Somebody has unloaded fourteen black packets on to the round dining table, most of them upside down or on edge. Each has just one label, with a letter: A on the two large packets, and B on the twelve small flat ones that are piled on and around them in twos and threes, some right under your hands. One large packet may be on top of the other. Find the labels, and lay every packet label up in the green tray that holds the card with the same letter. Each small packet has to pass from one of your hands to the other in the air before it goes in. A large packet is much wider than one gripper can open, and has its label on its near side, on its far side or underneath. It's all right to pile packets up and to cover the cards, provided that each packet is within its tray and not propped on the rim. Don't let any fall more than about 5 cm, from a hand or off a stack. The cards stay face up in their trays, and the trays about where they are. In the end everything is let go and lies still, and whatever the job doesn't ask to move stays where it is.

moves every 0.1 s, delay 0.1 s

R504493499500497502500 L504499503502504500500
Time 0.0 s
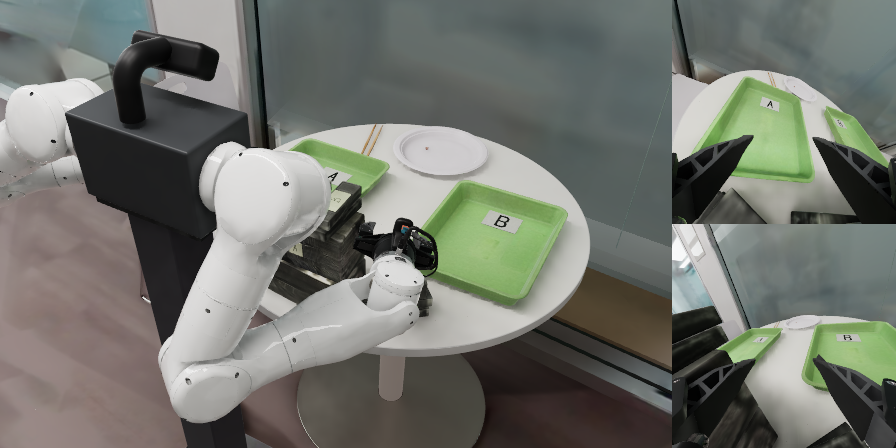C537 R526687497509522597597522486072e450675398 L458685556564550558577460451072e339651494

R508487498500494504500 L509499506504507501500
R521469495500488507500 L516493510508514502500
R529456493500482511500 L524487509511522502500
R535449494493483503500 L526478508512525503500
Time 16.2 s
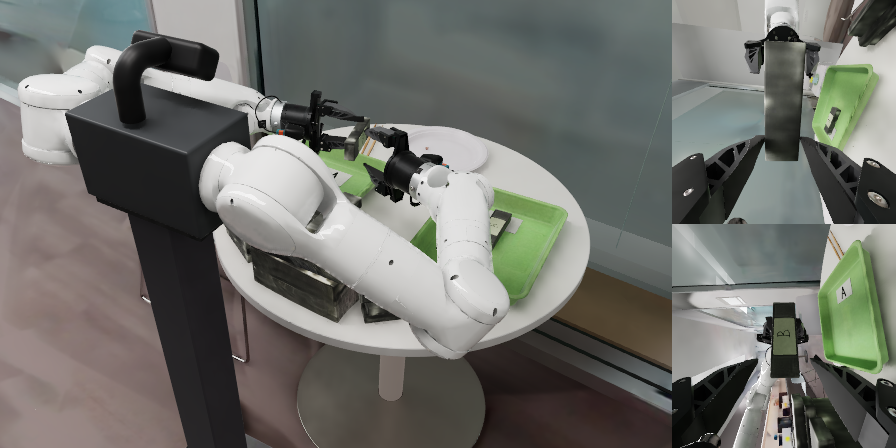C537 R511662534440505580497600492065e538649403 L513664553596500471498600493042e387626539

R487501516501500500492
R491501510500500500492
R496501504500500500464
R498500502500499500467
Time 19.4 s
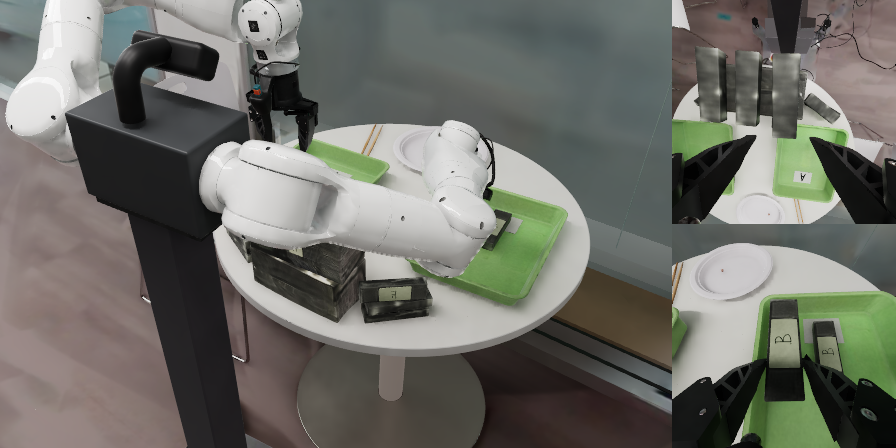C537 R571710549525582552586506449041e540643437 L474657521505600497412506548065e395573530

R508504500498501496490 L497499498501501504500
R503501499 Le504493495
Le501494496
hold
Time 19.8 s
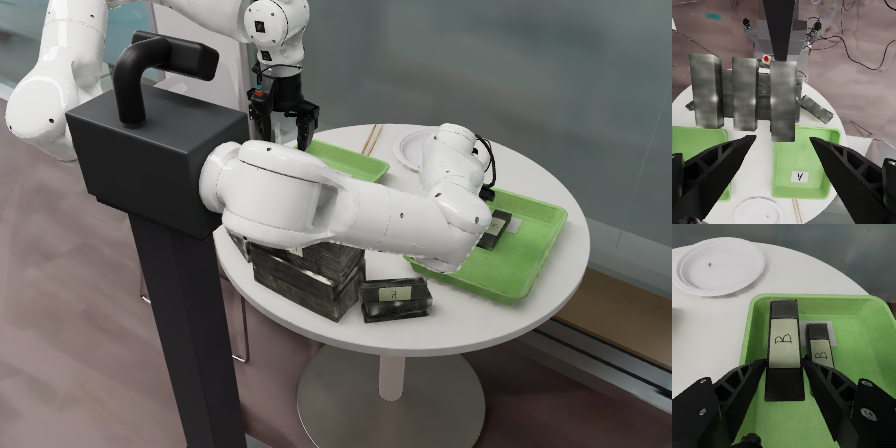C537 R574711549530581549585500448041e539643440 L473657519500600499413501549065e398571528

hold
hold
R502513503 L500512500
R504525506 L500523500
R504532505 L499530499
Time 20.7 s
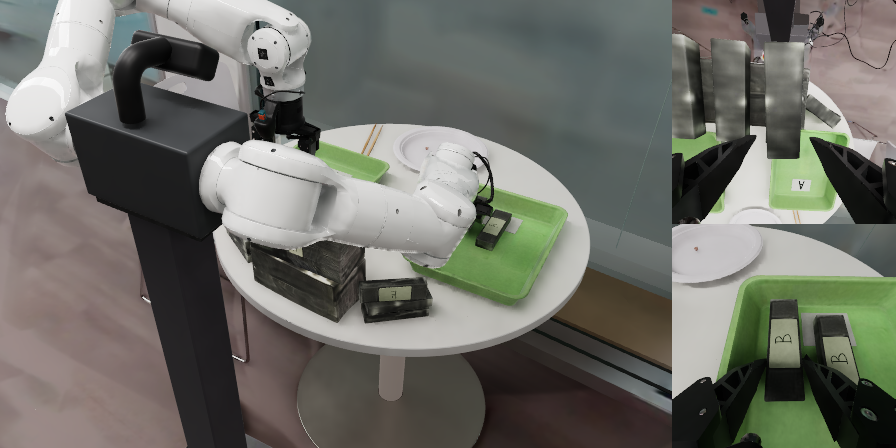C537 R575724552530581550585500447041e535646446 L473669520501600500413501549065e401575530

R500504499500500500512 L500503499500499500461
R501502499499500500509 L499501499500500500473
R500502498 L499501499500501500485
R500495498 L499495499500500500485
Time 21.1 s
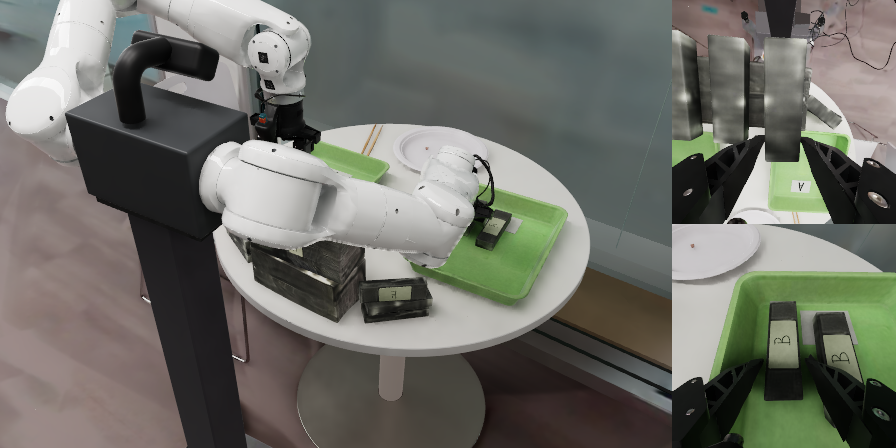C537 R576725552530581550585500447052e535646446 L473670520501600500412501548042e401575530

R499488498 L500488500500500500485
R497477497501500501500 L500478501
R495470497502499502500 L502471500
R487468496505498508500 L507477504499500495490
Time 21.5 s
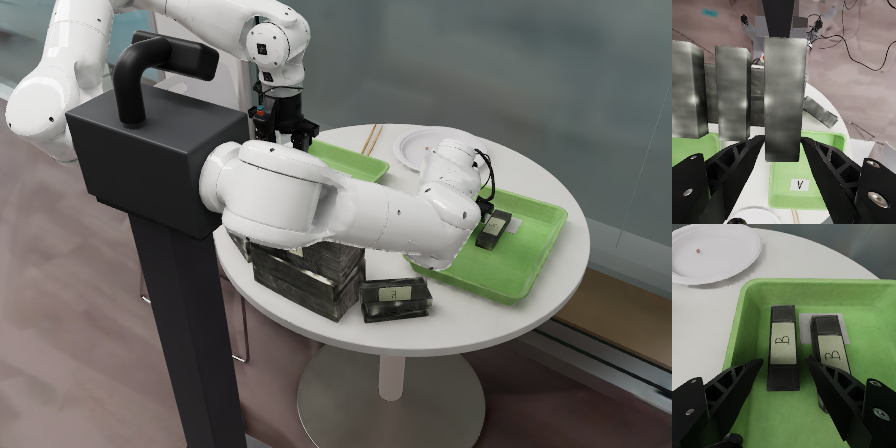C537 R575719550530582550585501448052e537645443 L472665519500600499413500549042e400573530

R478469495507497514500 L510486507498499491490e485496499
R472470491510496520500 L517496513494498484490e474508506
R467471490512495524500 L523502517492498478490
R467471489512496525507 L524506520490497475490
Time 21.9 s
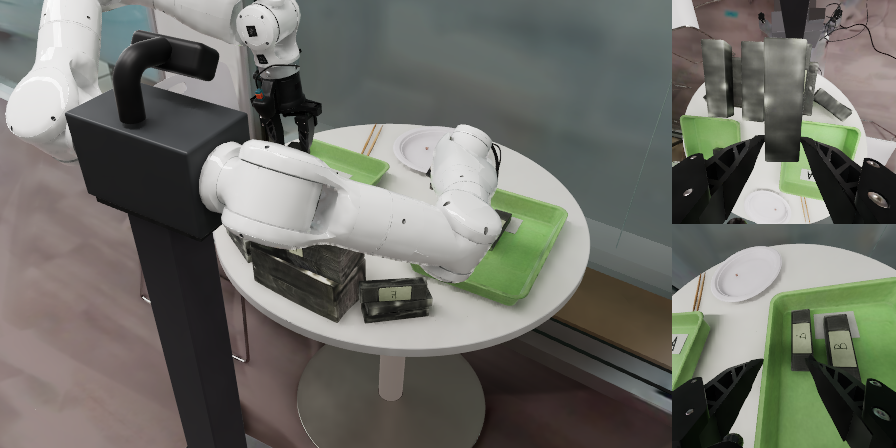C537 R565707548508579560584527453052e542642432 L479660523518598494414519547042e392574530

R465471489512496524507 L525507519489498474490
R466472489512495524508 L525507520488497473490
R466473488511495525505 L526506520488497473490
R467472488511496524506 L526506521489497473490
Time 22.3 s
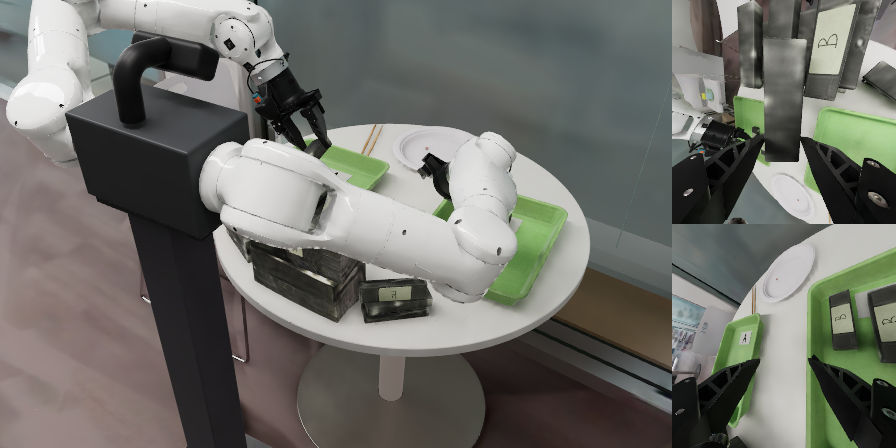C537 R550694543476564573570563467061e544641420 L490662531555581481428558539042e379588535

R466472488512495524500 L527505521489497473490
R466472488512495525500 L526506522489497474490
R468473488511496525500 L526506523489497474490e502544505
R467473488511496524500 L525506523489497473490e509547505
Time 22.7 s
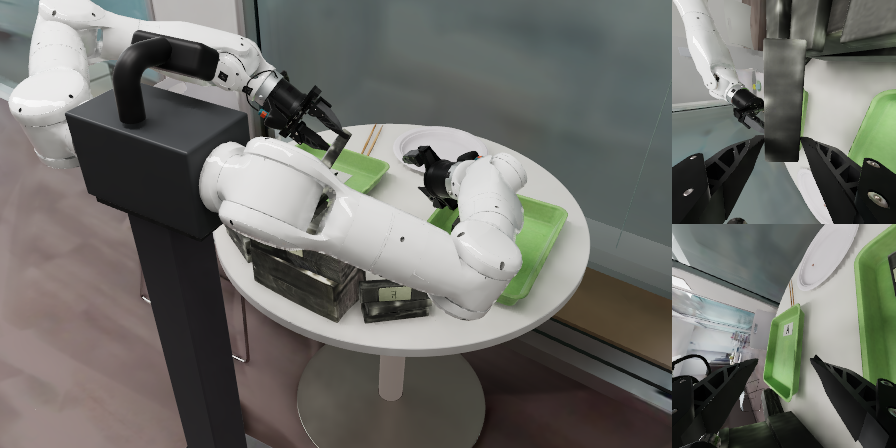C537 R536682539452537580543589484065e543641413 L502664539582550472456586526042e376603538

R466473488511495524500 L526507523489497473490
R470476489510495522500 L524506521490497477490
R474478490509496520500 L521506520491497480490
R481485493507498514500 L514504515494498485490
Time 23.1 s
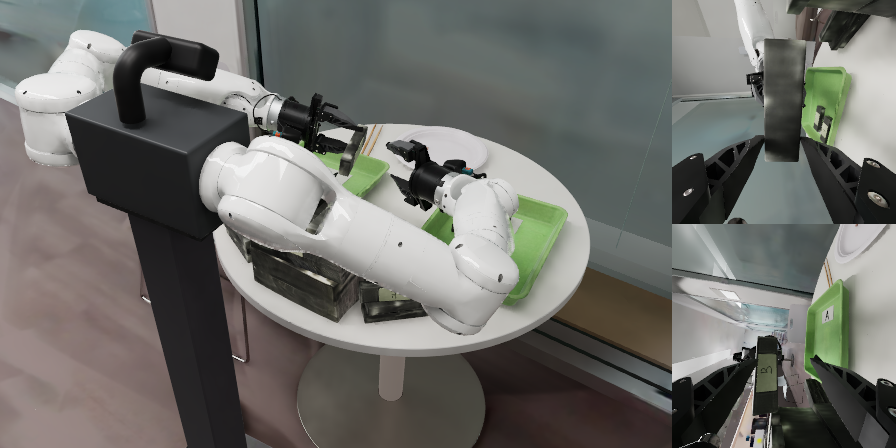C537 R524670534440507580512599501065e542644409 L512665547595512471491599511042e383620539

R487492496504498508500 L508504510497499491490
R495496498502499504500e502497501 L504500506499499496490
R499497499e503495501 L502498503
R500501500 L501498501
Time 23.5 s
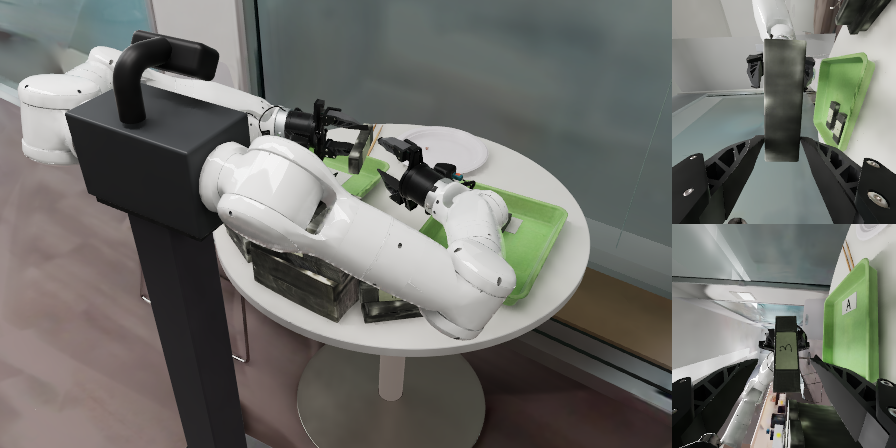C537 R519667533438495578501600507065e541645408 L515667550596500472502600506042e388627539

L501498501
L501498500
L501498500
hold
hold
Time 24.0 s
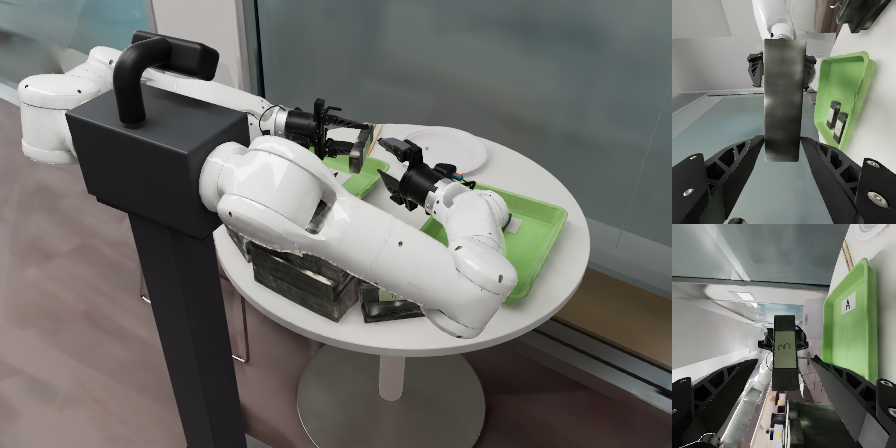C537 R519667533438496578501600507065e541645409 L515666551596500472502600507042e389627539

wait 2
R494500509
R487499518
R482499522
R482499521
R487499515500500500492
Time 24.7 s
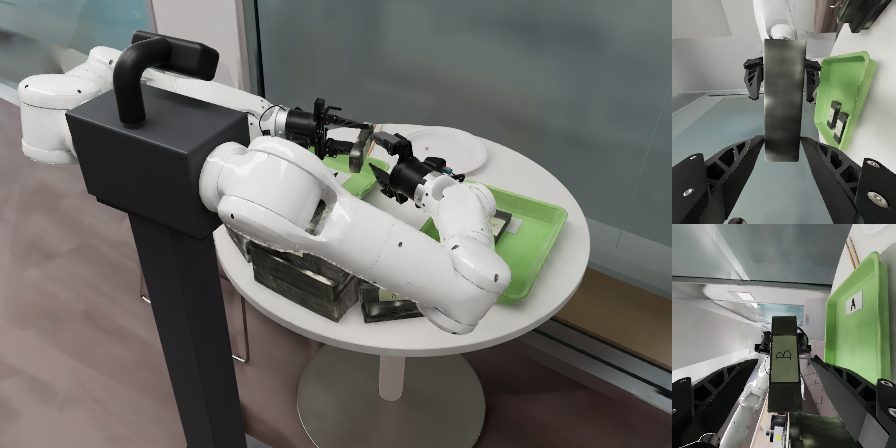C537 R514667540438495579501600507065e540647413 L515666551596500472502600506042e389627539

R493499510500500500492
R497500505500500500463
R498500502500500500467
R500501500499500499481
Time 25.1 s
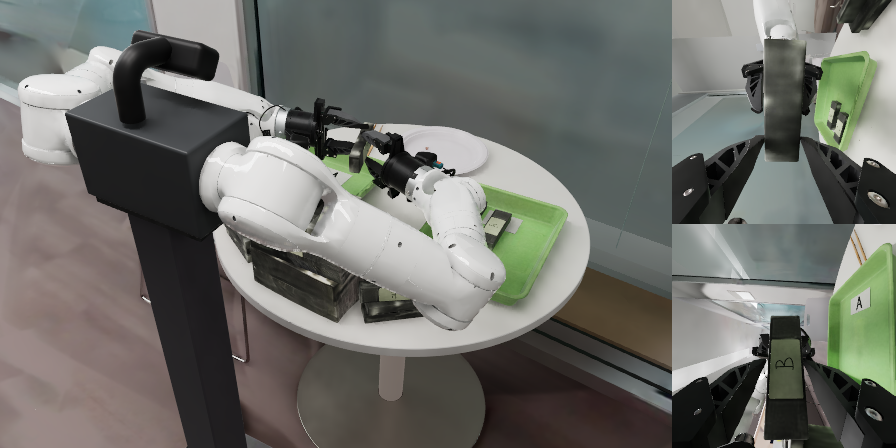C537 R511667543438495578501600507043e540649416 L516666551596500472502600506042e389627539

R500500500500500500485e503494501
R499500500500500500485 L499501500500500500521
R499500500500500500485 L499501500500500500521
L499500500500500500516
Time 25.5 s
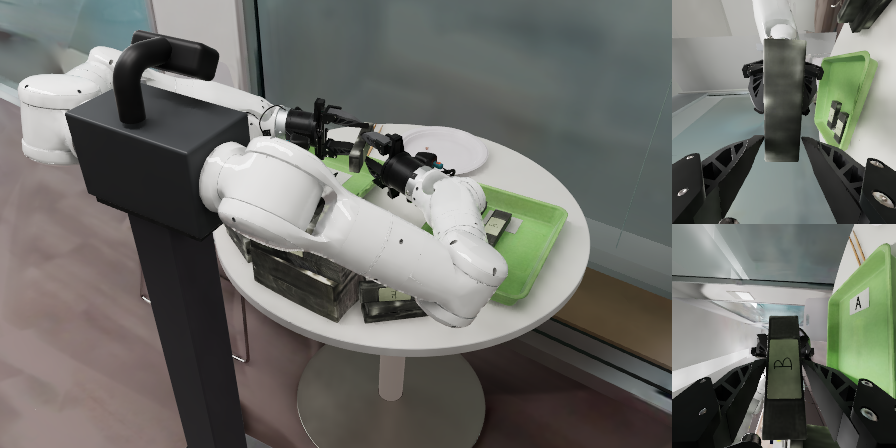C537 R511667544438496579501600506041e540648416 L516666551596500472502600506052e388627539

hold
L493500503
L488500505
R505503497498501496490 L479501506500500501500
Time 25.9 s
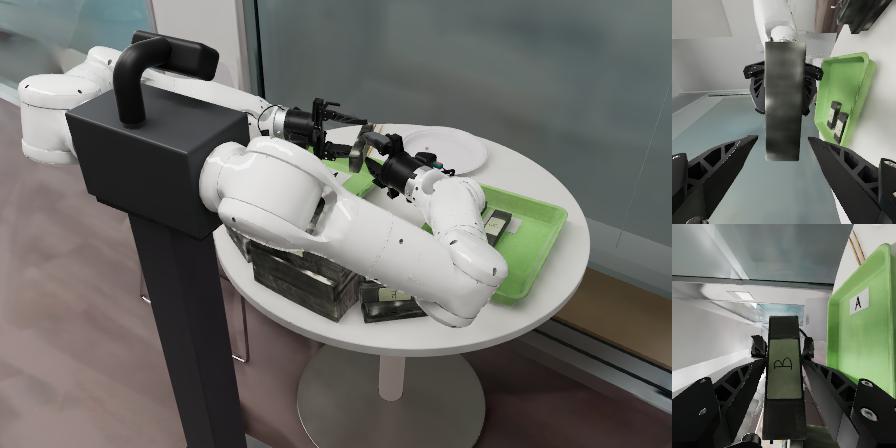C537 R511667544438496579501600506041e540647416 L514666551596499472502600506061e387626539

R510507495497501493490 L473501505500501502500
R520515490494502487490 L473500500503501509500
R527523485490503481490 L477499492506501515500
R533525482489504477490 L480493482508502520500
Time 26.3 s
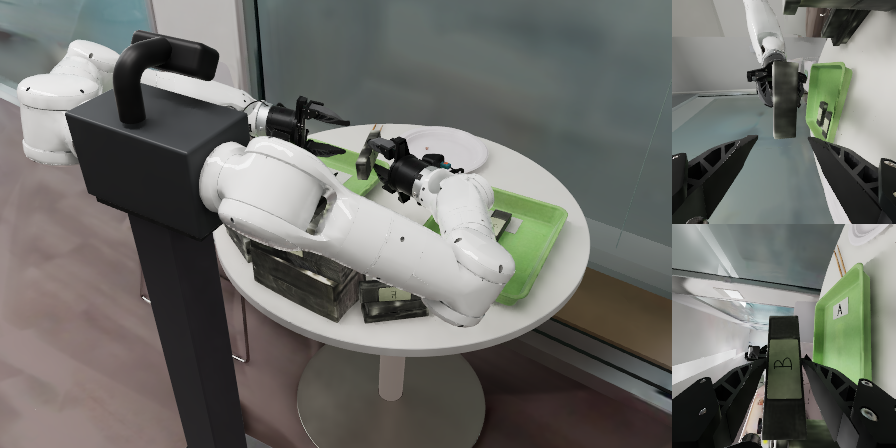C537 R517672540441510580515599499041e542643413 L504667552595510471493599509061e378622538

R533524482489504476490 L481495477509502524500
R533525481489504477490 L482492475510503524500
R533525481489504477490 L482494475510504524500
R534526481489504476490 L481494476510503524500
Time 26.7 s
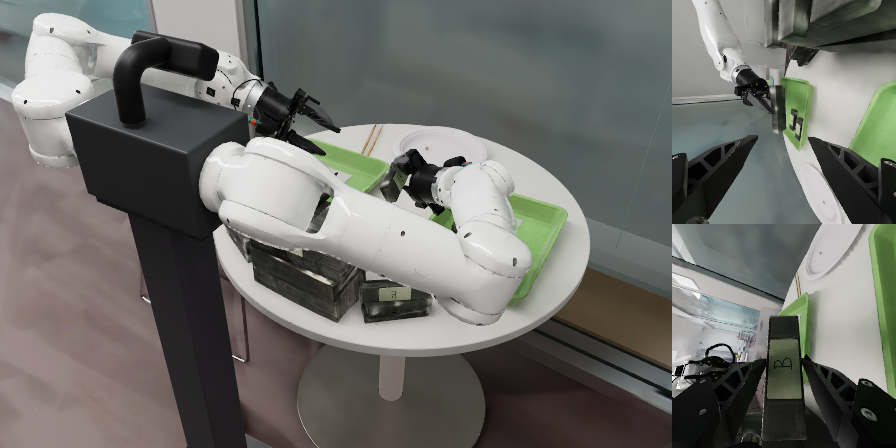C537 R531683533455541579547586482041e545635406 L496667544585546473459589522061e370609537

R534525482489504477490 L481494476510503525500e501476498
R533525482488504477490 L481494476510503525505e509476499
R533525481488504477490 L483492476510503524505
R533524481489504477490 L482493477511504524500
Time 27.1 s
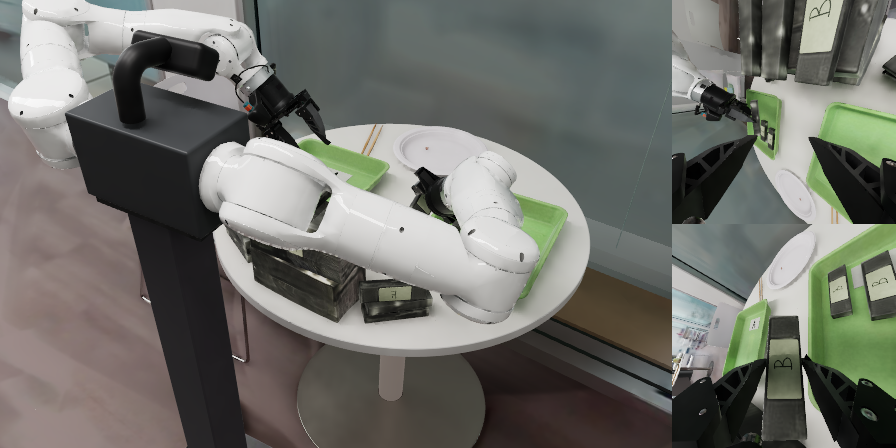C537 R546694525478566572571561465041e545631402 L487665535561577479431564534064e372598536

R534525481489504477490 L481496478511504525500
R533525481489503477490 L481496478510503526500
R533525481489503477490 L481496479510503525500
R529522483490504479490 L484496482510502522500
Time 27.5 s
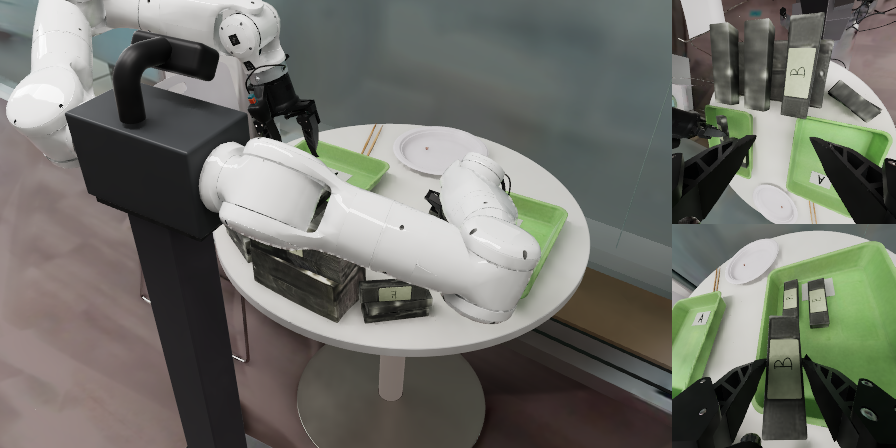C537 R561704517508580560584527453041e545630402 L479664525527596489415529545065e384585535

R524520485491503482490 L485496485509502520500
R515515490493502488490 L490497490506501514500
R509511493496501493490e497510502 L494498495503500508500
R506505497498501497490e498507500 L497499499501500504500
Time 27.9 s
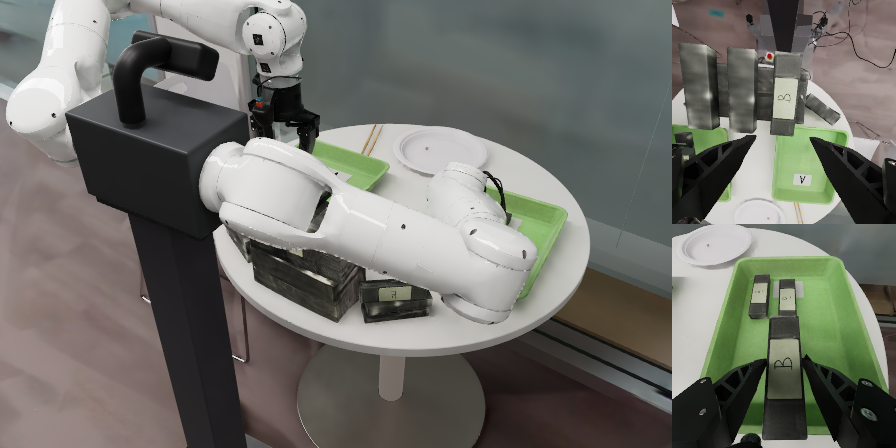C537 R570711512528581551586502448041e545632403 L473662520503600499413503549065e397577532

R504502498
R502499500
hold
hold
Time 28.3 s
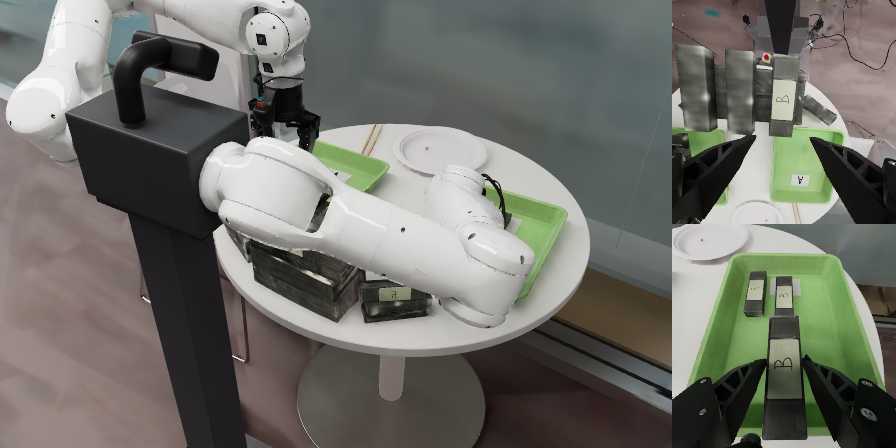C537 R570712511530582549585501448041e545634404 L473662519501600500413501549065e399577532

R504513503 L494512491500503500490
R507525507 L488524481500505500490
R505531506 L484530474500505501494
R505531504 L484530474500504501500
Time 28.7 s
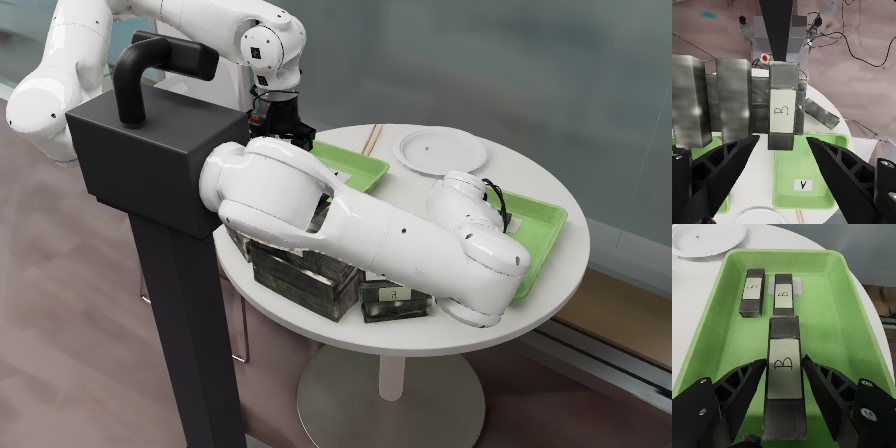C537 R572717514530581550585501447041e544637406 L470668515501600500415501552057e399578532

R503522502 L488522481
R501514499 L491514487
R500507499500500500514 L497506494500500499470
R499504499500499500512 L498504497500500500470
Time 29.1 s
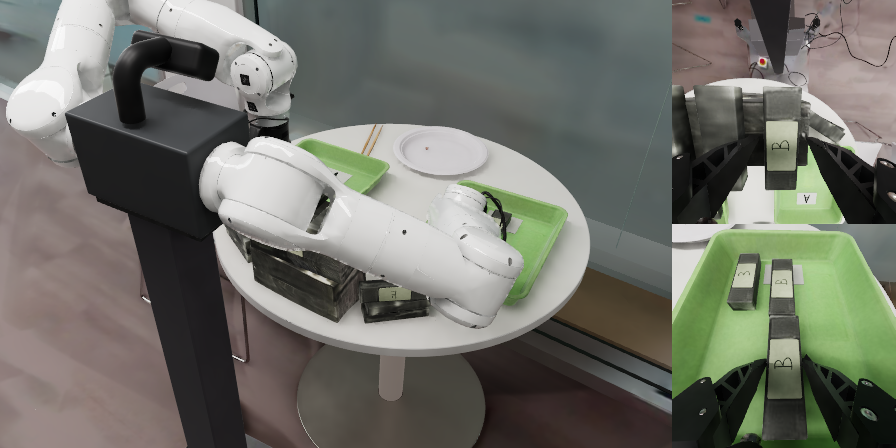C537 R573724515530582549585500447042e543640409 L466676509500600500416500554051e399579533

R499502499500499500509 L500502499500500500481
R500502499 L500501500499500500485
R499496498 L500494500500500500485
R499489497 L500488500500500500485e496491496
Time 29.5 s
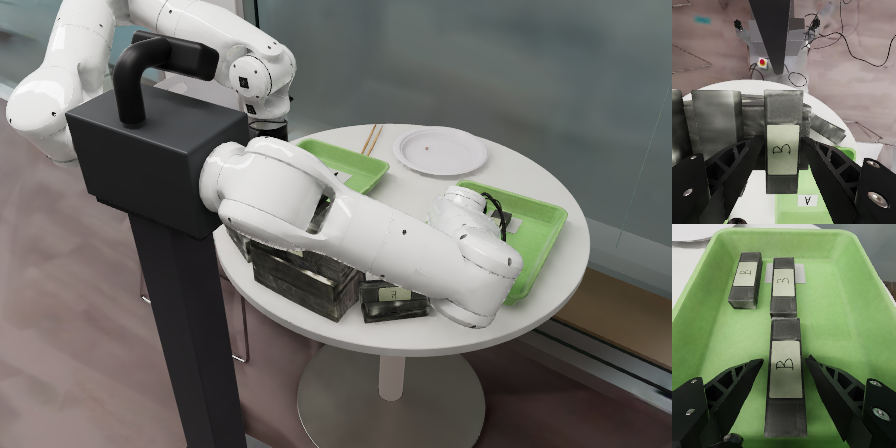C537 R573725515530581550585501448052e543640409 L466676508500600500416500554042e399579533

R496478497 L501478500
R495469499501498499500 L502472501
R486465504501491497500 L507478507502503498490
R478465506501486496500e501490488 L512488513503507498490
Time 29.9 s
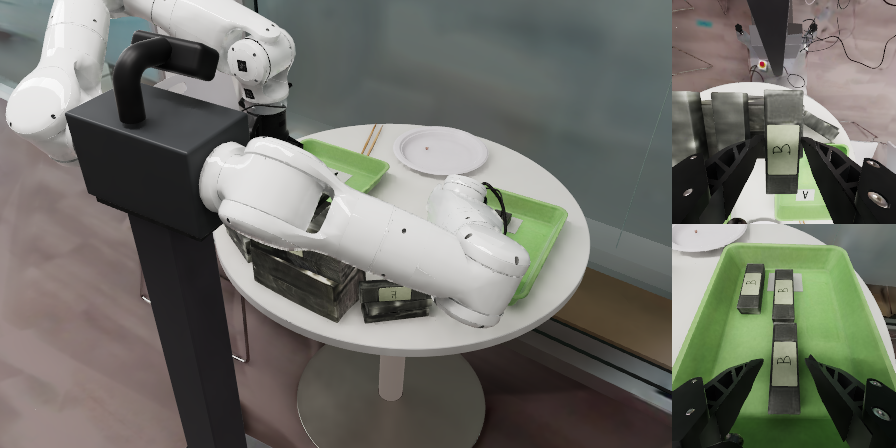C537 R571716513529581550587499450052e544636405 L466668508500600500417500555042e398576531

R470464510501480494500e501490488 L520499526505515498490
R466464511501477493500 L527505535507521497490
R462464512501476493507 L529507537507523497490e513507502
R463464511501476493507 L527507535508523498490e512510503
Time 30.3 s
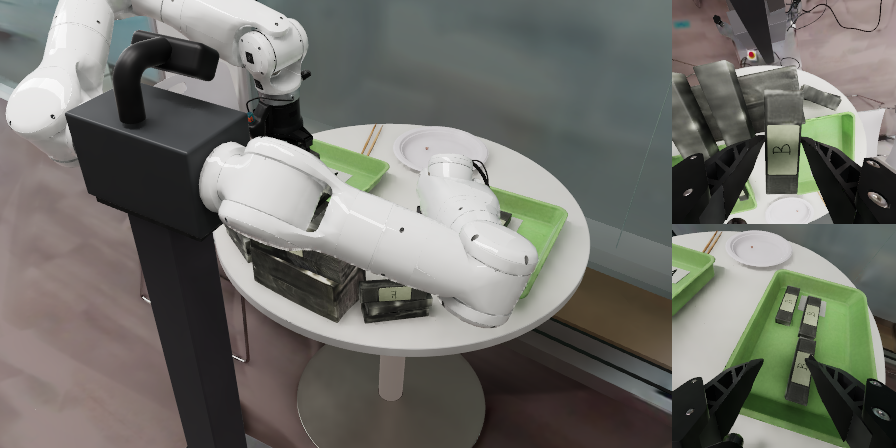C537 R560702517521579558597492477053e545632401 L475667520504600508433497574042e400577532

R463464511501476492508 L526506534509523498490
R464464510501476492505 L525505529508524497490
R463465510501475493506 L524502525507525497490
R465464510501476492500 L522501522507525497490
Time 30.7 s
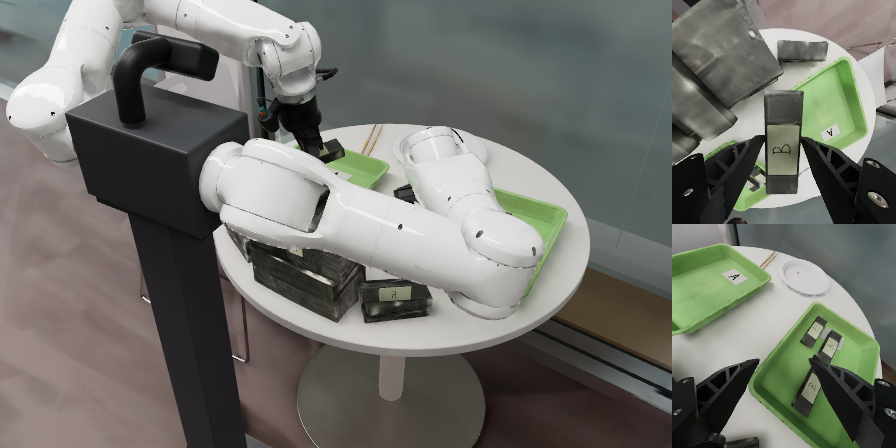C537 R545687521507576564597481512063e546627401 L485670534512598518464487592042e403582534

R465464510501476492500 L520499519507524497490
R464464511501476493500 L518498516507524497490
R464465511501476493500 L516496513507524497490e497479493
R464464511501476492500 L511494515510525498490e495483494
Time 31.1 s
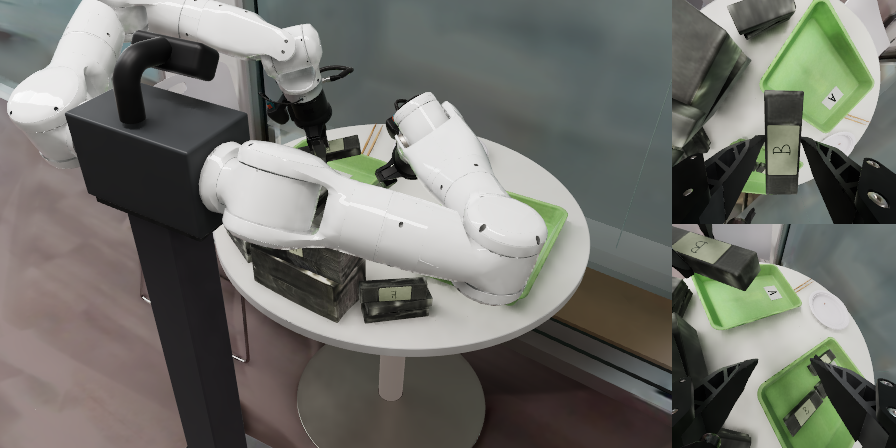C537 R530673525492576565585471544065e547624404 L494669541524595522498478597042e402588536

R464464511501476492500 L509494511509525498490
R465464511501476492500 L508494506508525498490
R470468510501479493500 L506493503507522498490e494477490
R474471509501482494500 L502493501507519499490e496471487
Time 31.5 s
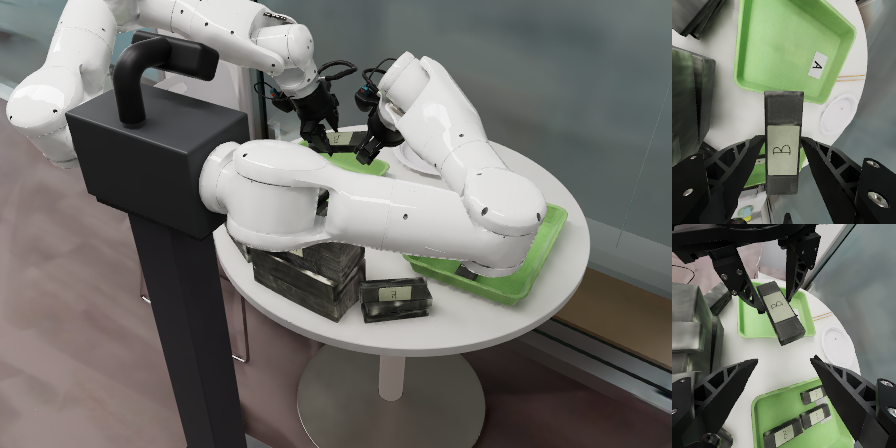C537 R515658529479577560561462570065e549620413 L499666545536590523532465588042e399583535

R483481506501488496500 L499494502506513500490
R490488504501492497500 L499497499503508500490
R496496501500496499500 L500499498501504500490
R498499501 Le500495497
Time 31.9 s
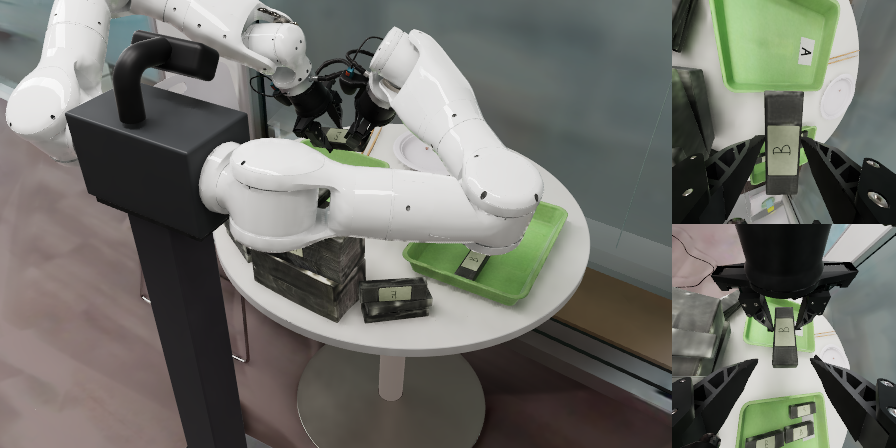C537 R509651531473577557547458578065e549618419 L499664545541589522546459579042e398576531

hold
hold
hold
hold
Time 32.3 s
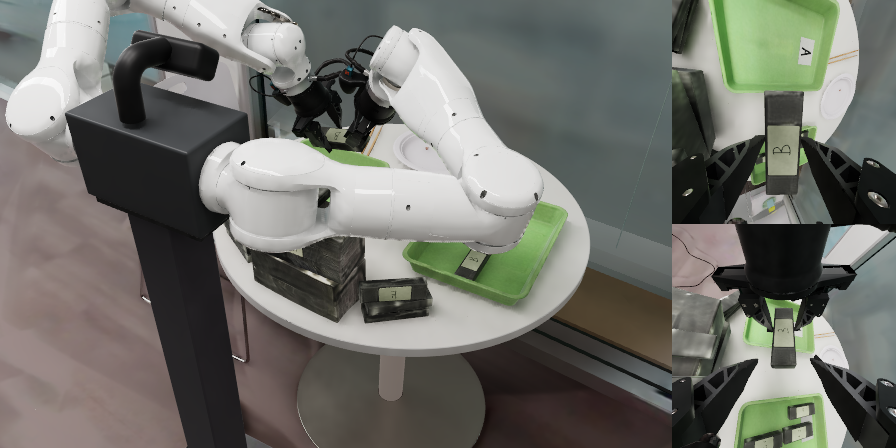C537 R509651532473577557546458578065e549618420 L499664545541589522546459579042e398575531

R497509506
R494518513
R493524515
R493524515
R495518511499500500492 Le502492495
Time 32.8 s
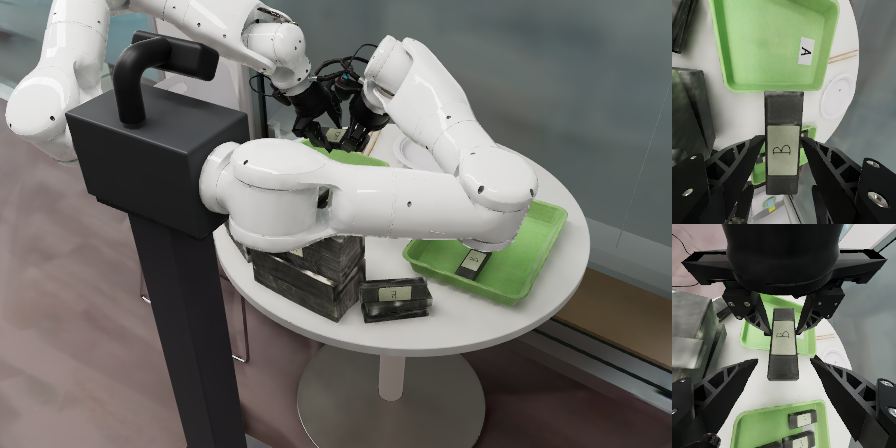C537 R506658537473577557546458578065e549620424 L499664544541589522546459579042e398574531

R497512506499500500492 Le503491494
R500505503500501499463 L499500502
R500502501500500499467
R500501501500500500481
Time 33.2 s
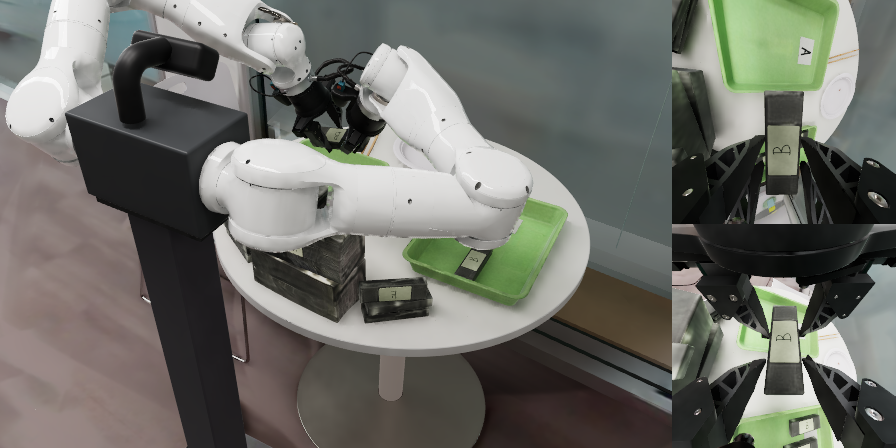C537 R505662539473578557546459578043e548622427 L499664545541589522546459579042e399573530

R500501501500500500486
R500500500500500500485 L500499500500500499521
R500500500500500500485 L500499499500500500521e502493495
L500499500500500500516e503492495
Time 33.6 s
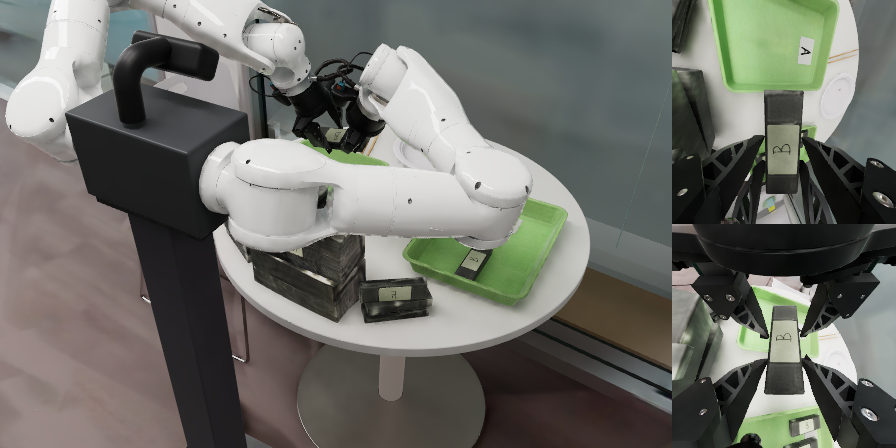C537 R505662539473578557546459578041e548622427 L499664544541588522546459579052e399572529

hold
L497495500
L494489498
R507504500501503501490 L491481494500501500500
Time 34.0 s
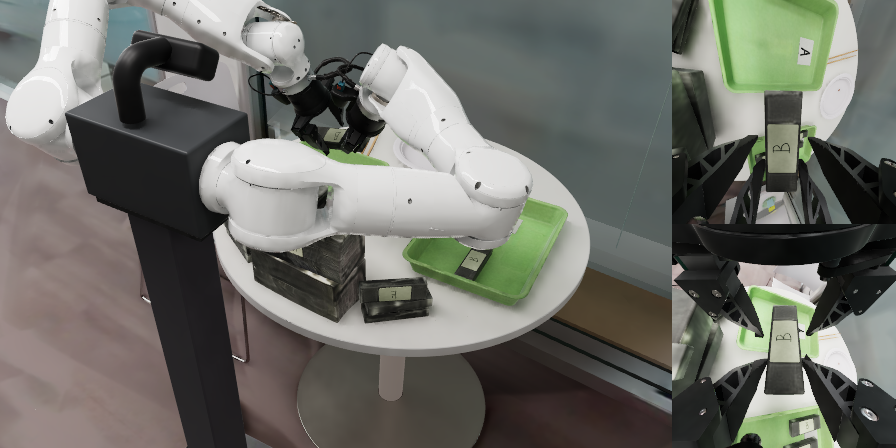C537 R505662539473578557546459578041e548622427 L498663545541588523546459579061e398570528

R513507500501507502490 L489476490500502500500
R527515498501515505490 L490481483502509503500
R537520498502520507490 L490489478504516506500e496480484
R545525496501523509490 L490499473505521508500
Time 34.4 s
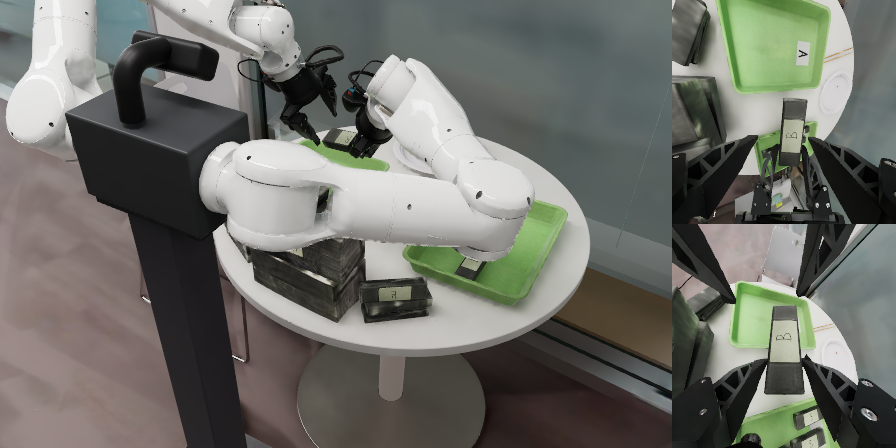C537 R513666540478575562560460569041e548624423 L494655540540589520554459573061e394565524

R546525497502524509490 L489504472506524510500
R549526497502526509490 L488506469507526511500
R548527496502525509490e494520484 L489505470507526510500
R548526496502525509490e493520488 L488506469506525510496
